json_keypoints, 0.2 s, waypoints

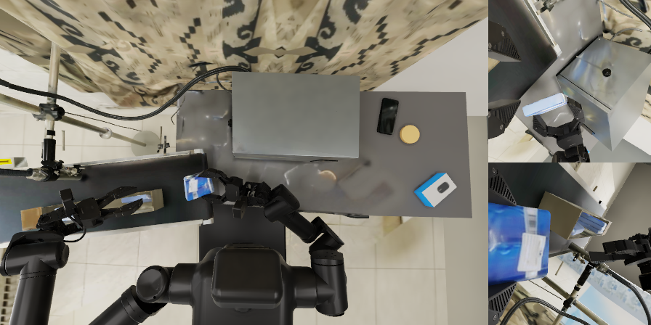R 259 172 194, 10 96 -25, 86 5 51, 94. L 225 380 276, 32 -77 -55, -68 -59 43, 51. Camera 303 4 1089, 5 -1 -100, 0 -100 1
{"right": {"points": [247.7, 56.1, 225.1, 210.8, 168.8, 165.3, 308.1, 174.3, 223.7]}, "left": {"points": [186.6, 472.1, 342.4, 201.4, 358.5, 291.9, 249.5, 400.7, 261.1]}}

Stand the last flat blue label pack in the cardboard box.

{"right": {"points": [237.4, 90.7, 241.8, 226.1, 208.0, 199.0, 285.0, 206.7, 241.7]}, "left": {"points": [187.8, 425.7, 328.3, 213.5, 306.7, 299.9, 255.8, 346.4, 259.6]}}
